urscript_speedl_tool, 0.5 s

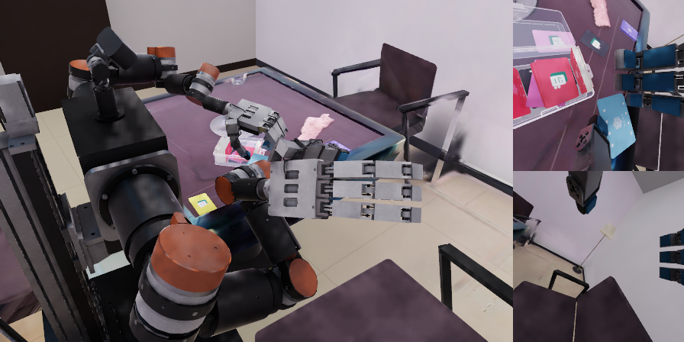R 196 418 600, 82 36 46, -48 -2 88, 140, tips -102 -34 150, -163 -199 128, -134 -218 126, -105 -236 123. L 5 686 1077, 10 99 14, 99 -10 2, 25, tips -99 63 138, -108 129 141, -59 107 117, -31 118 106. Camera 768, 0 57 82, 100 0 0

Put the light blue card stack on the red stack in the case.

speedl(in_tool([0.000, 0.000, 0.000, 0.00, 0.00, 0.00]), a=5) # right
rq_move(3) # right
set_thumb([0.000, 0.000, 0.000]) # right
set_index([0.000, 0.000, 0.000]) # right
set_middle([0.000, 0.000, 0.000]) # right
set_ring([0.000, 0.000, 0.000]) # right
speedl(in_tool([0.198, -0.063, -0.016, -0.15, -0.05, -0.16]), a=5) # left
rq_move(216) # left
set_thumb([0.000, 0.000, 0.000]) # left
set_index([-0.001, 0.002, 0.001]) # left
set_middle([0.000, 0.000, 0.000]) # left
set_ring([0.000, 0.000, 0.000]) # left
